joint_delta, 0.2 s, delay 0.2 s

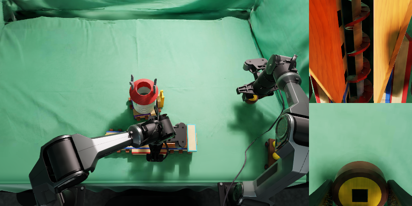R joints -14 110 -77 1 62 -23, 352 -386 58, -1 -1 -100, 11 -99 1, 51. L joints -65 115 -78 10 60 25, 191 -17 40, 8 3 -100, -100 5 -8, 99. Camera 0 0 851, 38 -2 -92, -2 -100 1

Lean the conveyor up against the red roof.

R500500500500500500459 L529531496453479540501
